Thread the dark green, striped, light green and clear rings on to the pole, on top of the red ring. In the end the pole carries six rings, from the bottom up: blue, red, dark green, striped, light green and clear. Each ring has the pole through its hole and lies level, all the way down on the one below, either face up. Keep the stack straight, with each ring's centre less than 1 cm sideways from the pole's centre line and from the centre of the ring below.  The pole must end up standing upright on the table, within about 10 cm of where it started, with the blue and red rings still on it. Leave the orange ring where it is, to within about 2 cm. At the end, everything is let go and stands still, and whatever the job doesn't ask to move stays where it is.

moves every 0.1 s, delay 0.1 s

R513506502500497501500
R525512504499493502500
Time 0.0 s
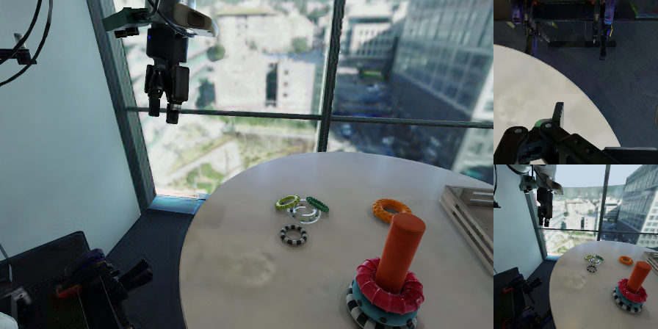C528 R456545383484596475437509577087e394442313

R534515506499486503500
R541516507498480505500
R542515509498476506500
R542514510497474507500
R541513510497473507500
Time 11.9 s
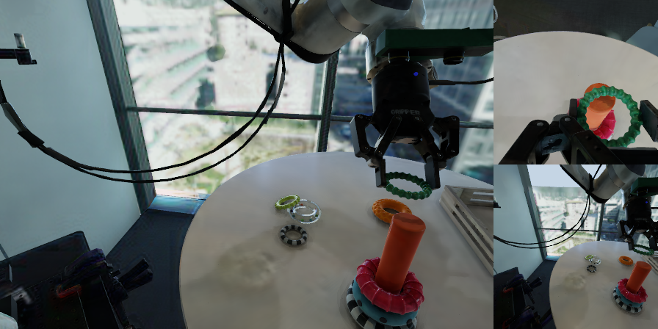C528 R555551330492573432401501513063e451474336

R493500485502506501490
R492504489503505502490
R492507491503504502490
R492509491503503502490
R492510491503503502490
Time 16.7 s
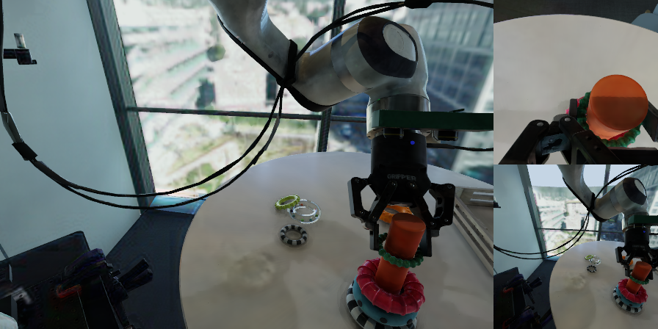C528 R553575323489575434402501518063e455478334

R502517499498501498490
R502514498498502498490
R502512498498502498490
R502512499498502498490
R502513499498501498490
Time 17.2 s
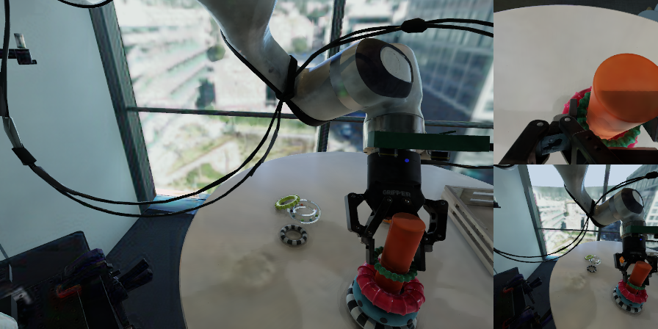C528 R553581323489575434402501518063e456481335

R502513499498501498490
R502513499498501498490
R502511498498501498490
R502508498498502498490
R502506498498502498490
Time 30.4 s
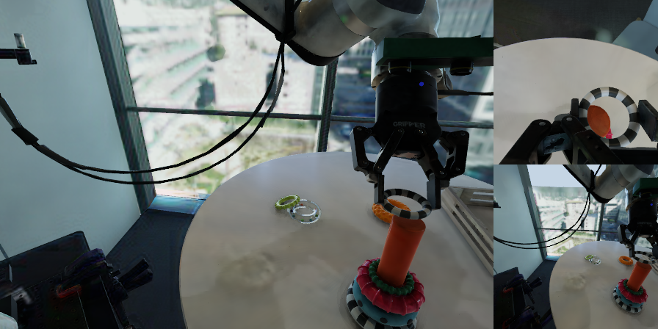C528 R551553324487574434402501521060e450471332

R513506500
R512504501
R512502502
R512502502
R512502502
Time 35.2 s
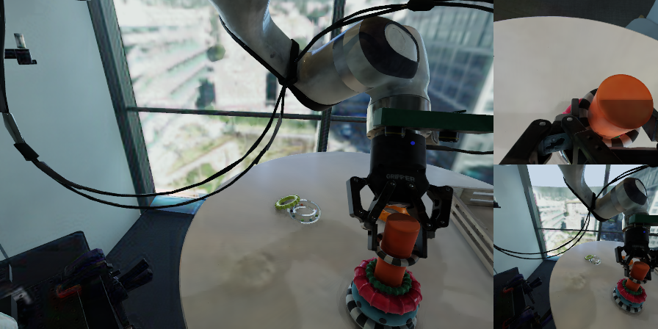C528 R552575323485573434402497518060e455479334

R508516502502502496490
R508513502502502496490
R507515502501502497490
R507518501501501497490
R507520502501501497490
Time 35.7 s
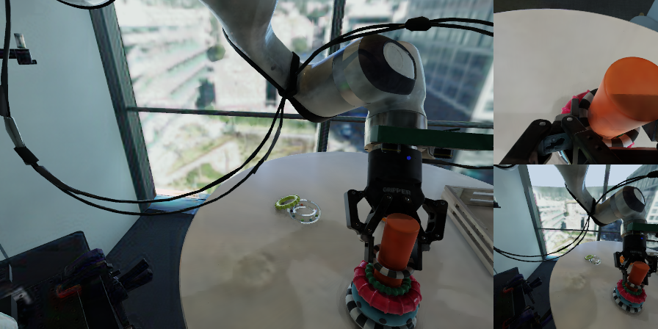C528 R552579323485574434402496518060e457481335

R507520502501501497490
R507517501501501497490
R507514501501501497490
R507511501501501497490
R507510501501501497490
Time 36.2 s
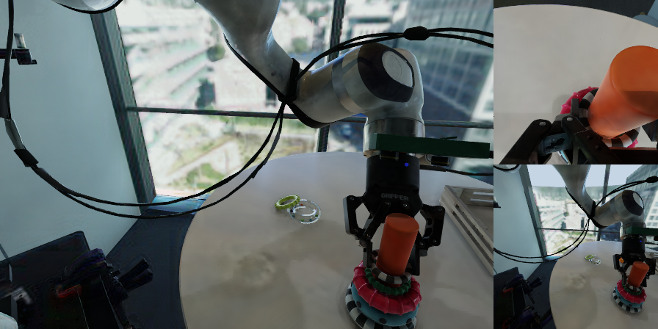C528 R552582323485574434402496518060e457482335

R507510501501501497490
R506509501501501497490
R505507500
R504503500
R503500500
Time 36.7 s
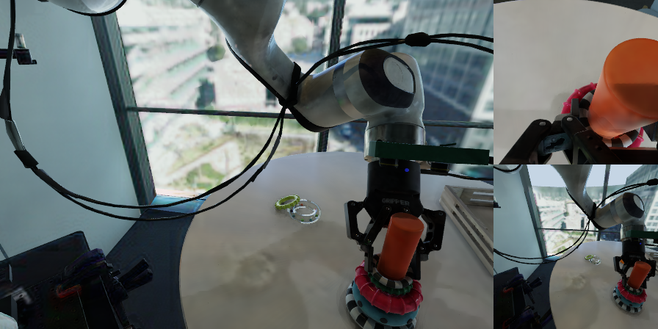C528 R553584323486575435402499519060e458483334

R502498500
R502498500
R502498500
R502498500
R502498500
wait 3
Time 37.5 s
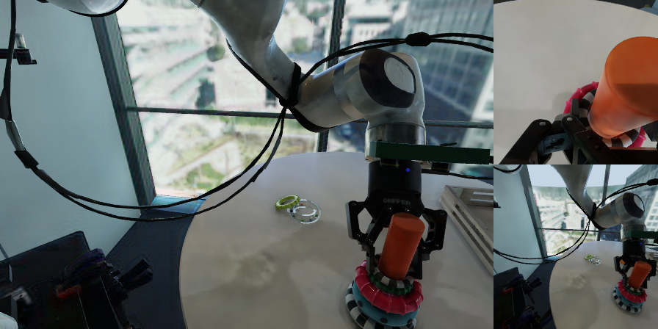C528 R554584323487575435402499519060e458483334

hold
R499500500499500501528
R499500500499500501528
R499499500499500501528
R499497501500500501521
R499488512500503500512
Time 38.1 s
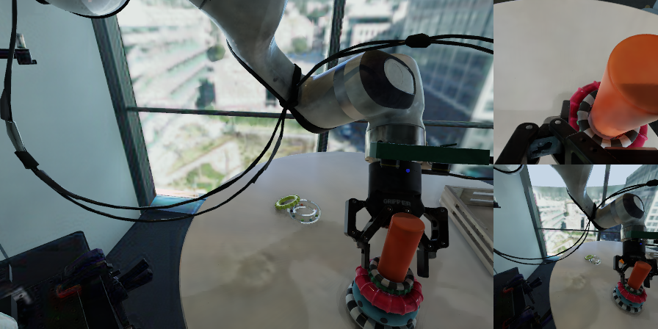C528 R554585323487575435402499519080e458484335

R499480523500505499500
R498478533500513495500
R495481540501519492500
R493488541502523491500
R493494540503525490500
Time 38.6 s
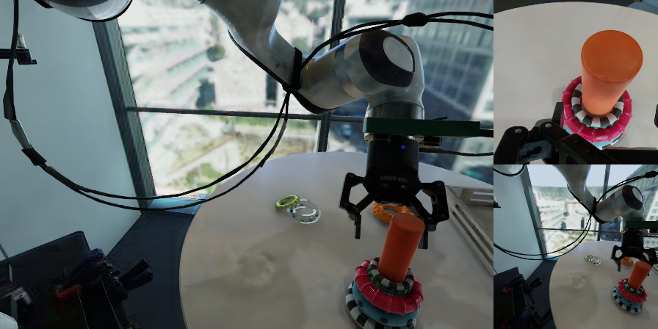C528 R553577331484575436405505530087e458485337

R493498538503526489500
R493500537504526488500
R492501537504526488500
R490501537504526489500
R489501538504526489500
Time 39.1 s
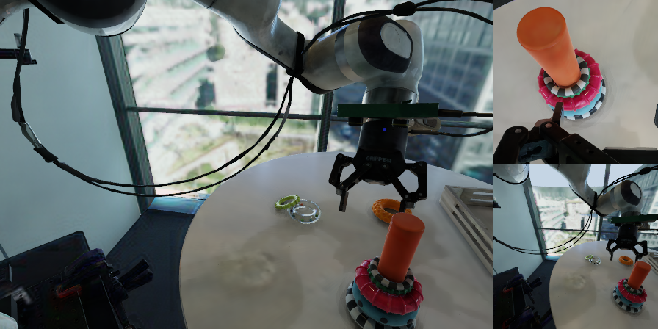C528 R550576345477580445420516558087e459489340

R488501538504527490500
R487502539505527490500
R487503538505527491500
R486504538505527492500
R486504539504528492500
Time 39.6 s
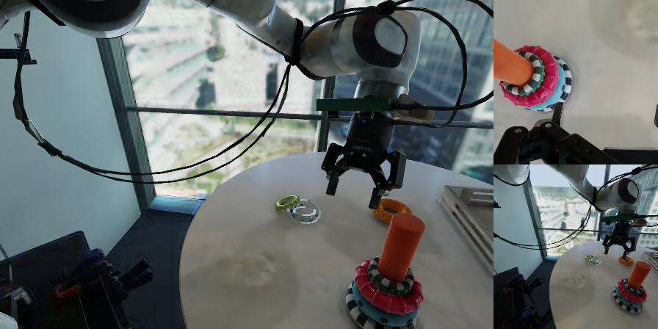C528 R546577358472586458446522581087e459489341

R486505540504528493500
R486506540504528493500
R486507540503528494500
R486508540503528494500
R486510539502529494500
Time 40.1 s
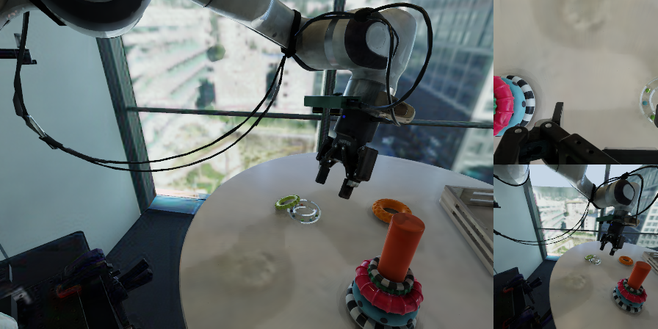C528 R541579371466590471478523595087e458489342

R485512538502529495500
R483514537501529495500
R482515536501529495500
R481515535500525495500
R481513531500521496500
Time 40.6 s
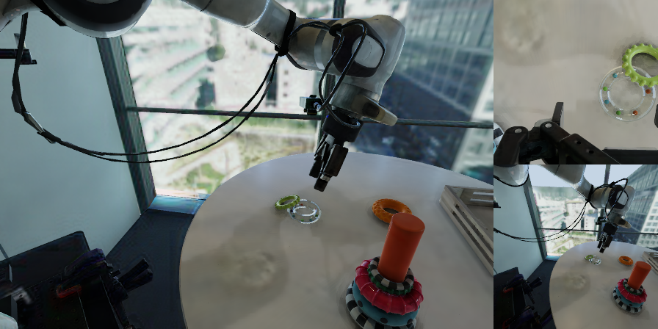C528 R536584385464592484513522597087e457490345

R482510526500516497500
R486505517501512498500
R488504512501508498500
R489504509502506499500
R488504508502504499500
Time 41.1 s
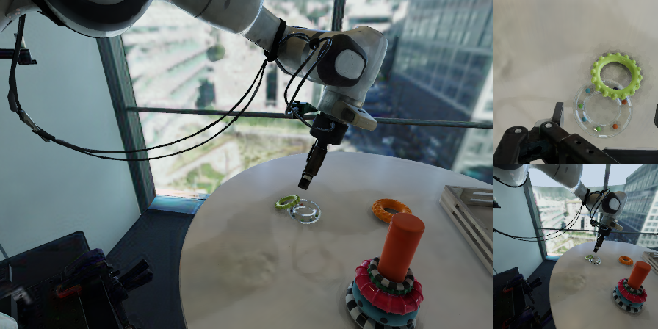C528 R532589393465593487528523593087e455490347

R488504508502503499500
R488503508502503499500
R488502507502503500500
R489502507502503500500
R490502506502503500500
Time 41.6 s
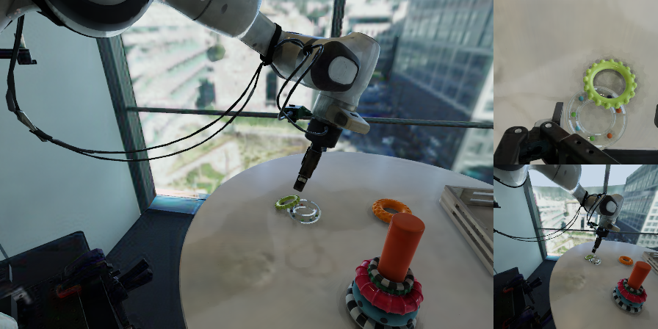C528 R530592396465593488529523593087e454490348

R492501505502503499500
R493500504502503499500
R493498503501503499500
R494497502501503500500
R494497502502503500500
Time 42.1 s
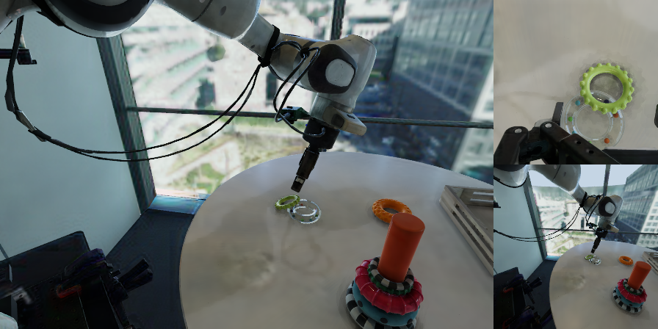C528 R529593397465593488529523593087e454489349

R494497500
R495497498
R496498496
R497499497
R499501498
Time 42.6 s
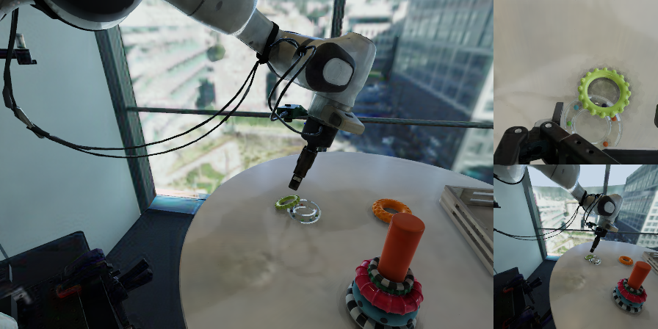C528 R528592398465593491531521593087e453487348

hold
hold
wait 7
R498512503
R495521505501500502500
R494524505
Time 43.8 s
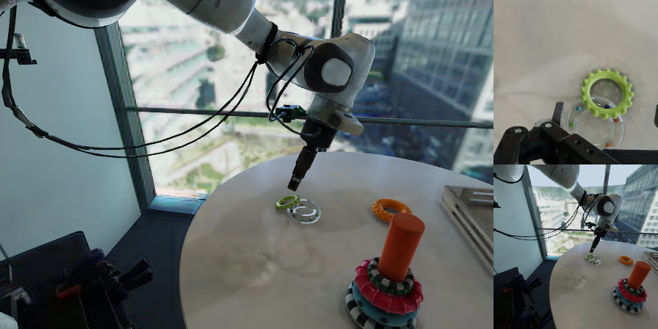C528 R527592397465593491532521593087e453487348

R493527503
R493525501
R493522501
R493515501
R494512501
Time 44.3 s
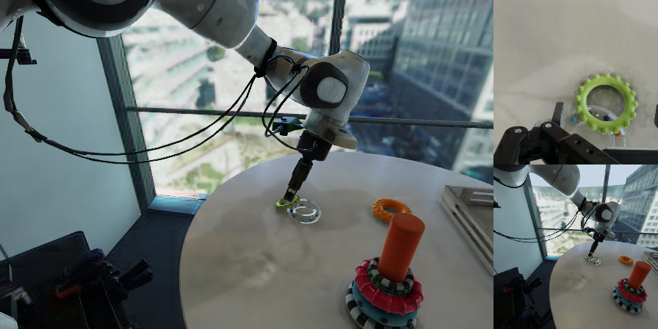C528 R526600398464593491532522592087e454490350

R494511501
R494511501
R493512501
R493512501
R494512501
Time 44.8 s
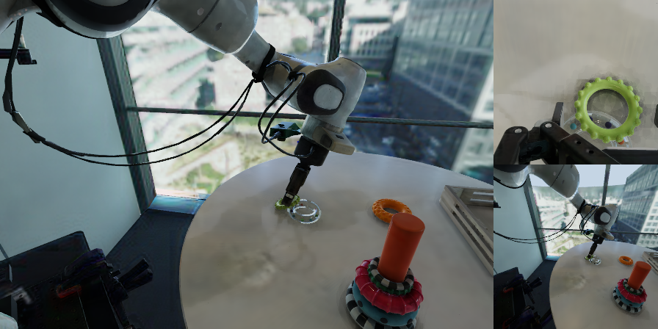C528 R524604398464593491532522592087e453490350

R495509501
R496506502
R496504502
R497504502
R497503502
R497504502
R497503502502499501460
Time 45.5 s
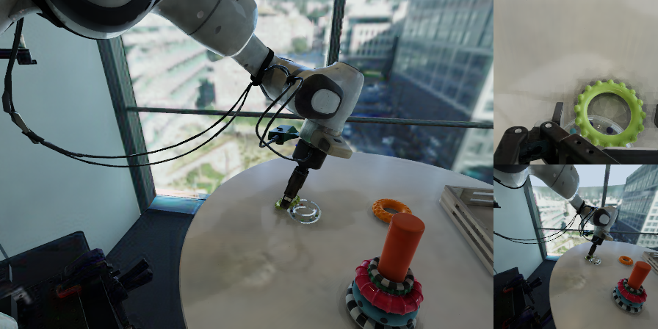C528 R523605398464593491532522592087e453490350

R498502501501499501460
R499501499501499501460
R501500499501499501460
R501500499501500501460
R501500499500500500460
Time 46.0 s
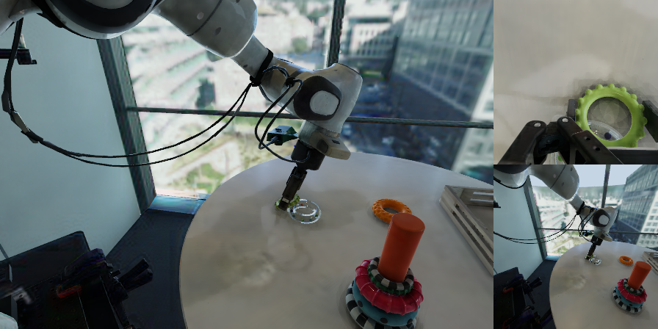C528 R523606398463593491531521593066e454490350

R501500499500500500460
hold
hold
R502487496500498501490
R503473493500496501490
R505462486499490503490
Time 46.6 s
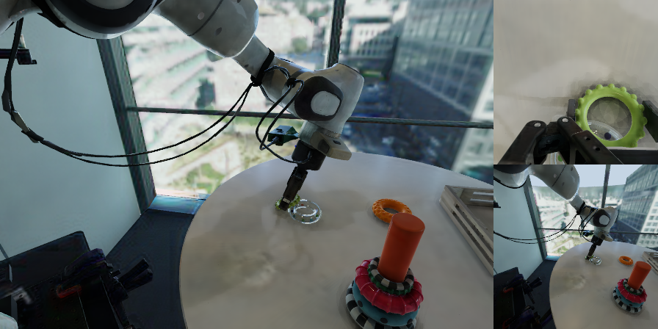C528 R523606398463593492530520593066e454490349

R506452481499484505490
R508449475498479505490
R509451473498477506490
R510455470498475506490
R510458470498475506490
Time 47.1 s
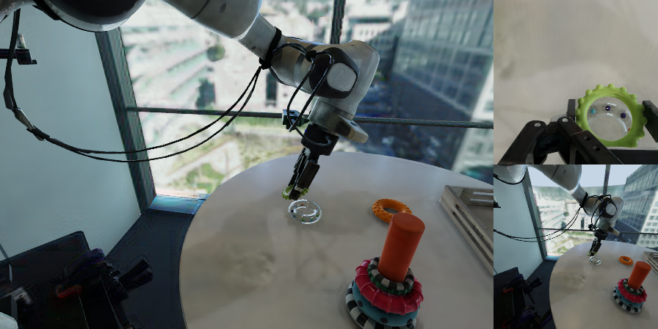C528 R526592390460591485508520598066e454488347

R511460468498475505490
R512461468497475505490
R512461467497475505490
R512461467497475505490
R512462466497475505490
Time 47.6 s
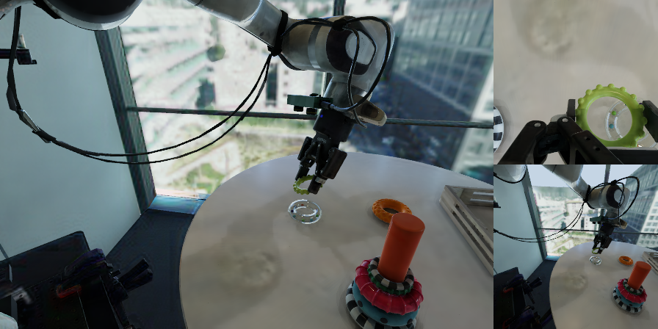C528 R531580378461588472476520595066e456487345

R513462465497475506490
R513463464496475506490
R513464464496475506490
R513465463496475507490
R513465463496475507490
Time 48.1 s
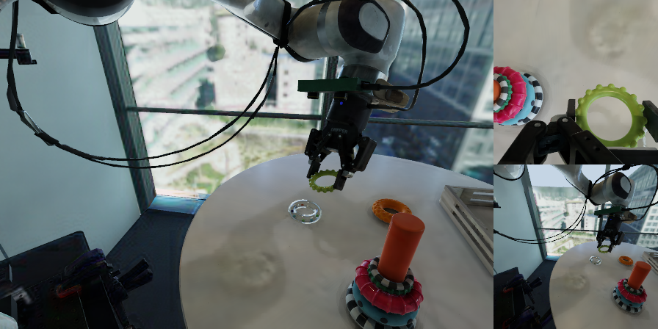C528 R537571365466584458445518582066e456486343

R513465463496475508490
R513465462496475508490
R512466462496475509490
R512468461496476509490
R511470460496476509490
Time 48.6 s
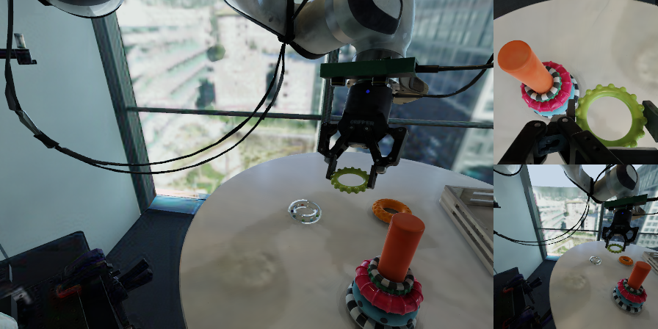C528 R544562351473580446420513559066e456483340

R510471459496475509490
R511474458496475509490
R512477459497475508490
R507482471498482505490
R506486474499486503490
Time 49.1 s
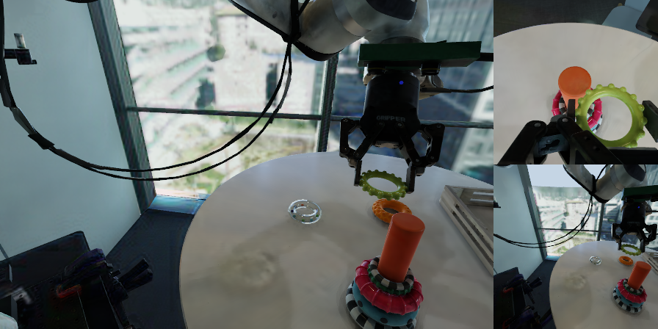C528 R550555336481575437406503533066e455479337

R505488477499489502490
R506489477499490501490
R504490482499492500490
R503495485499495499490
R502498489499497499490
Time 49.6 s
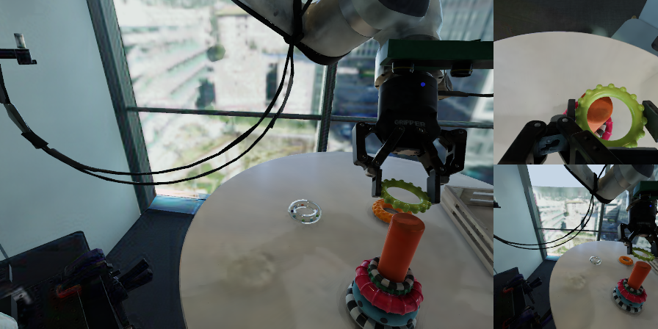C528 R553554327484574435402499522066e454476333

R502500491499497498490
R502500492499498498490
R502499493499498498490
R503498493498498498490
R503499493498498498490
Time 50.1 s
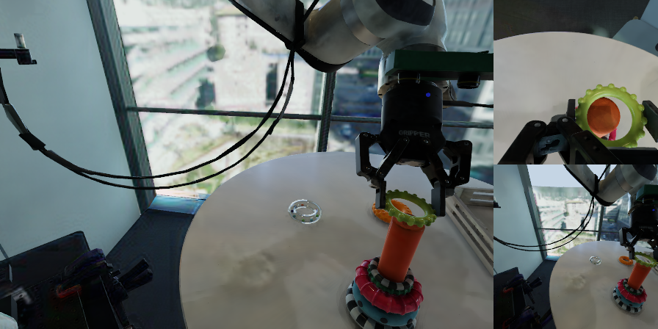C528 R553557324485574435402498521066e454475332

R504498494498498497490
R503497496499498497490
R503495497499498497490
R502493498499499498490
R502492498498499498490
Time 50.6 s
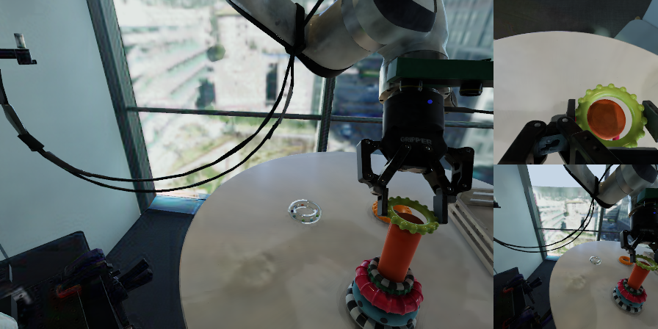C528 R553559323485575435402498520066e454475332

R502492499498499498490
R501492499
R500493500
R499495501
R498498501
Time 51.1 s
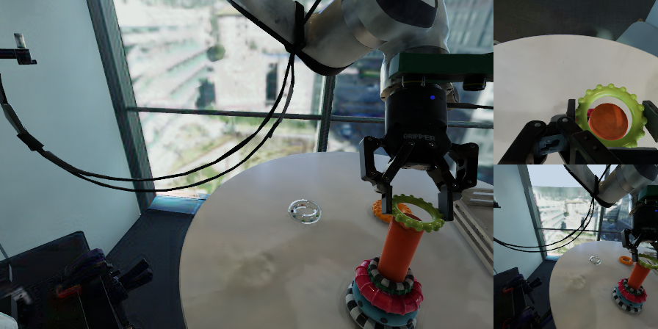C528 R554557322487574434402499519066e454475332

hold
hold
hold
hold
hold
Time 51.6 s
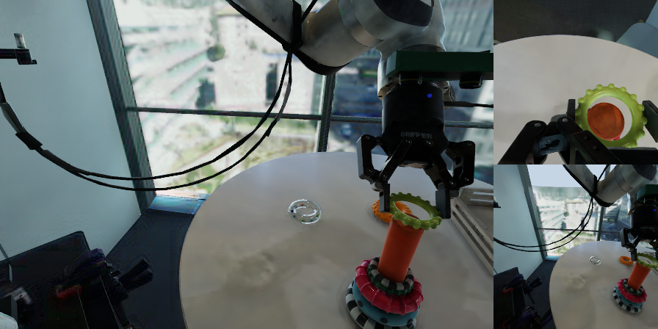C528 R554557323487574434402499519066e453474332

hold
hold
hold
hold
hold
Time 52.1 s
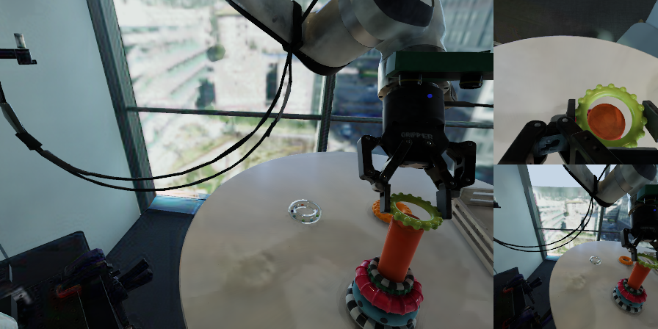C528 R554557323487574434402500519066e453474332

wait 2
R500502500500500498490
R500505500499500496490
R499507499499500497490
R498508499
R498508499
R498508499
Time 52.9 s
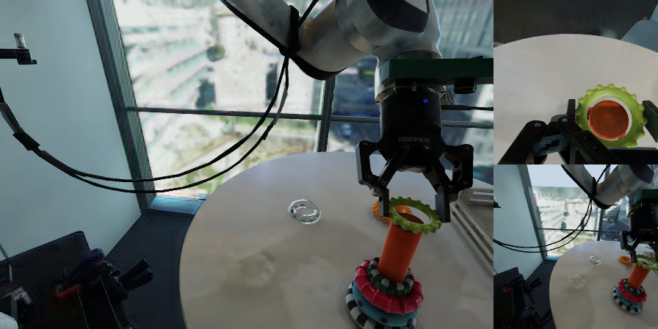C528 R554559323489574433402503519066e453474332

R499508499
R500509499
R500513499
R500518499
R501524499
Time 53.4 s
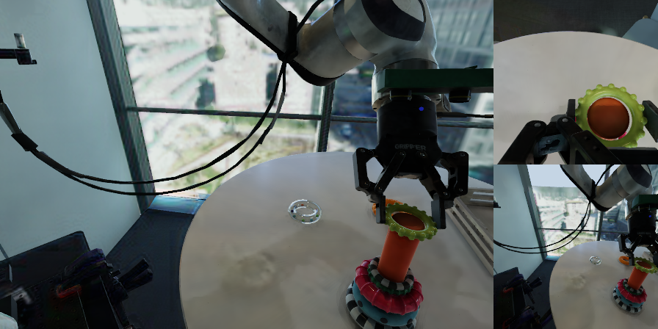C528 R553561323489574433402503519066e453474332

R501529499
R502533499
R503535499
R504533499
R504530499
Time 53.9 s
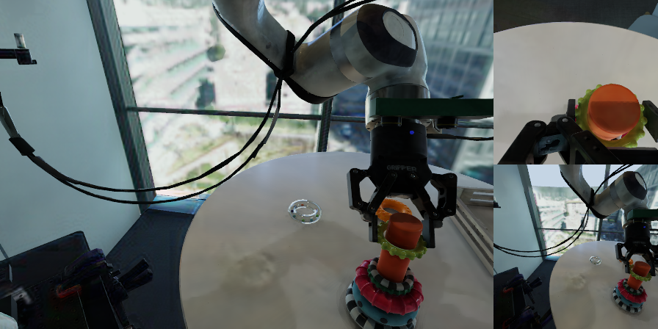C528 R553571323489574433402503519066e454476333

R504525499
R504518499
R504515499
R504514499
R503514499
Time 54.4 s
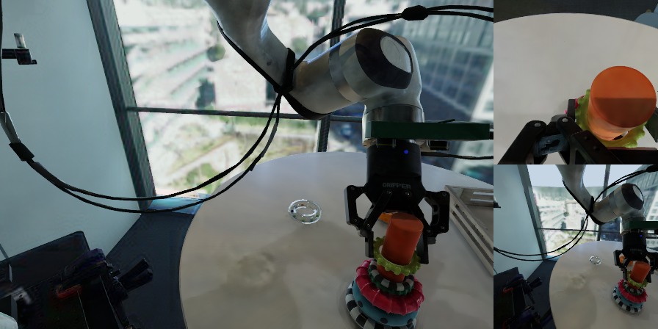C528 R553577323489574433402503519066e456478333

R503516499
R503516498
R503516498
R503513498
R503510499
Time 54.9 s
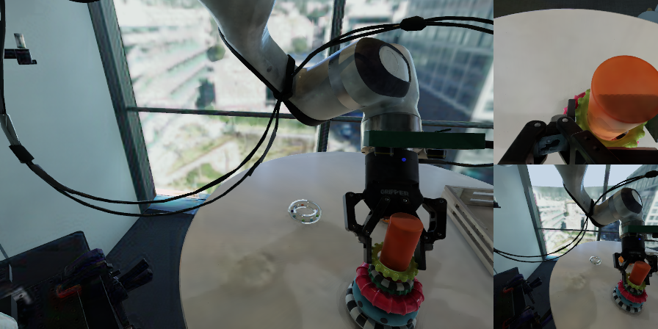C528 R553580323490574433402503519066e456480334

R503508499
R503506499
R503506499
R503506499
R503506499
R503505499
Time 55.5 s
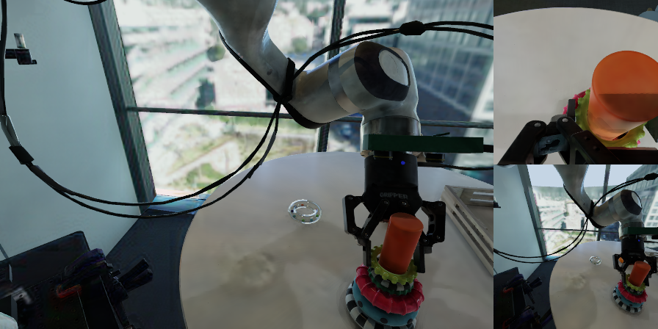C528 R553581323490573433402503519066e457480334

R504503500
R504501500
R503499501
R502499501
R500499502
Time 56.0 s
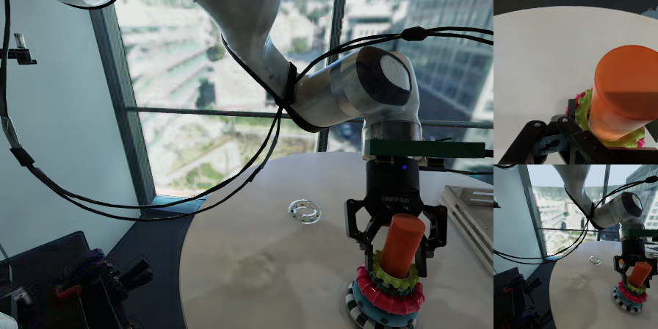C528 R554583322490573433402504519066e457481334

hold
hold
hold
hold
hold
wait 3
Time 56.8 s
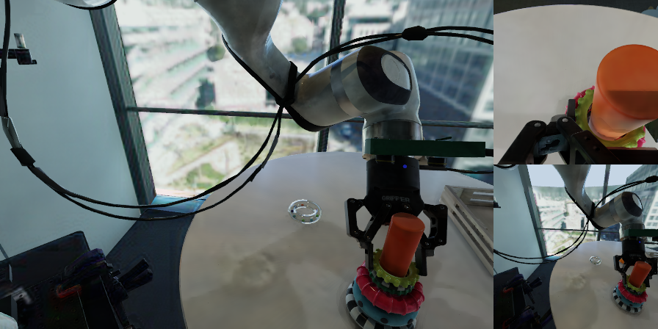C528 R554583323490574433402504519066e458481334

hold
hold
hold
R500499500500499500522
R500499500500499500522
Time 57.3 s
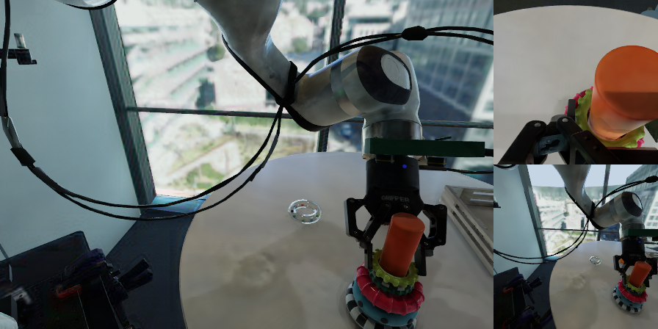C528 R554583323489573433402503519066e458481334

R500499501500500500522
R500498501500500500515
R501495514500499500506
R501493527
R500493539500495500500
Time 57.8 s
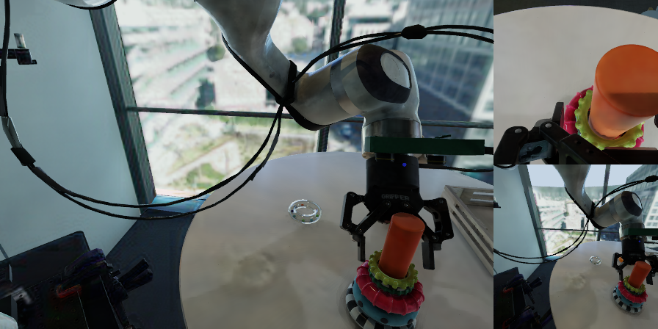C528 R554582324490573433402503519087e457482334

R499495546499493500500
R496498547499491501500
R495500546499490501500
R494502543499490501500
R493503541499489501500
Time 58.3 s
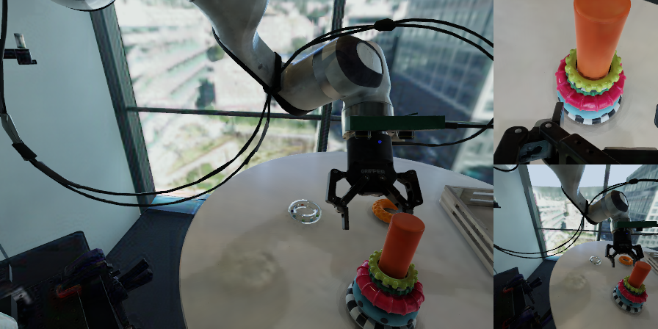C528 R552580341496574433401503510087e455482339

R492504541499489501500
R491505541499489501500
R490507541499488501500
R489508541499488501500
R488509541500488501500
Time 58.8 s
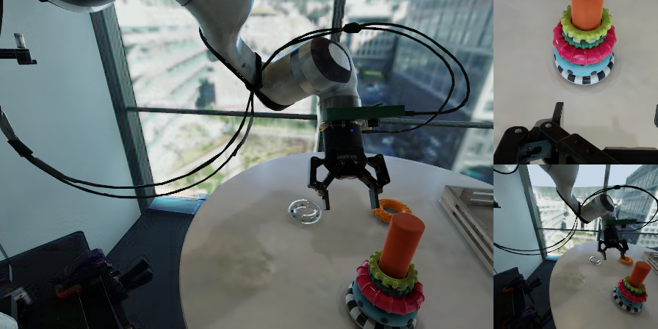C528 R548581357504573432400503498087e453483345

R488510540500488501500
R488511540500488501500
R488513540500487501500
R488514540501487501500
R488516541501487501500
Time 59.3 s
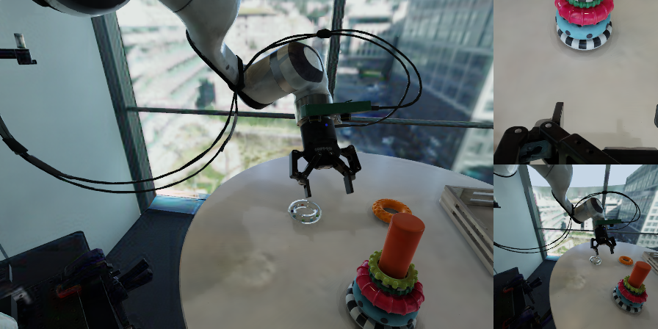C528 R543584372511573433401501485087e450484350

R487516540501487501500
R487517539501487501500
R492513528501490501500
R493513525500492501500
R495513523501493501500
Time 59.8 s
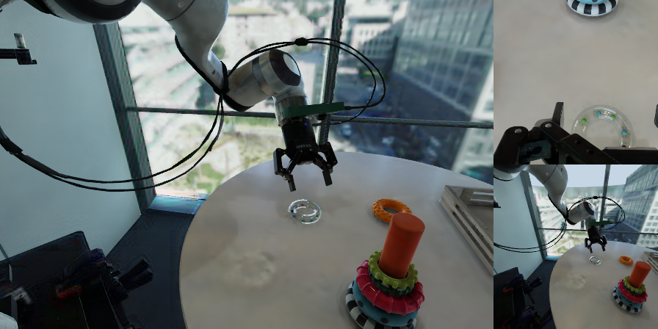C528 R537589386518573435404500473087e447486355

R496513523501494500500
R497511520501494500500
R498512517501495500500
R499513515501496500500
R500513513
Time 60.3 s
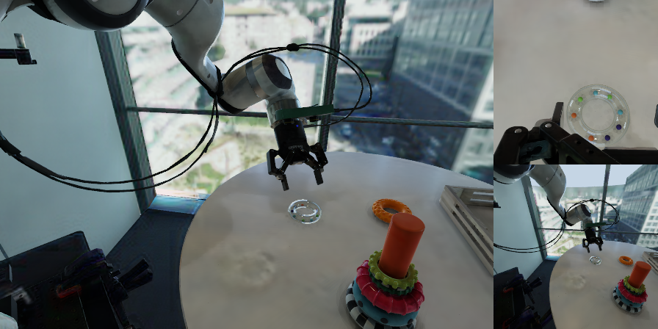C528 R534592391520573435405499469087e446488357

R501513513
R500512513
R500512513
R499511513
R500509511
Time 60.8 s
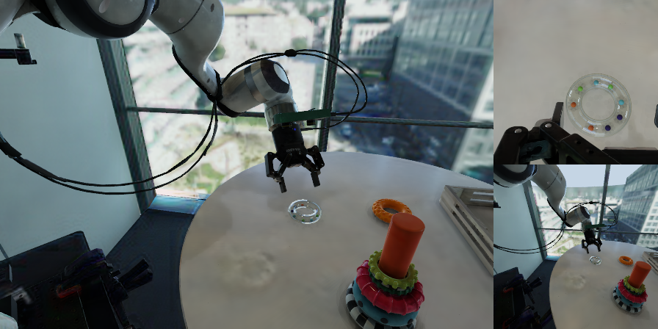C528 R533595394521574435405499468087e447490359

R500507509
R501506508
R501504507
R501504507
R501504506
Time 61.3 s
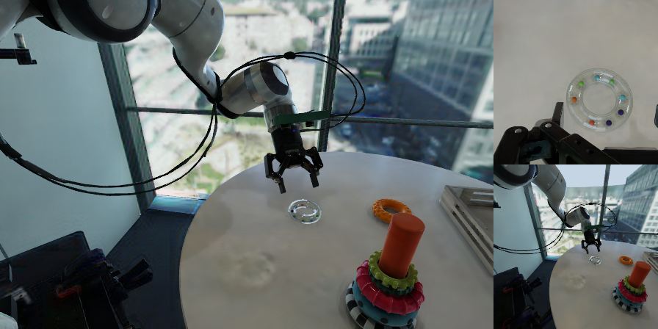C528 R533596395521574436405499468087e447491359

R501504506
R501503504
R501502501
hold
hold
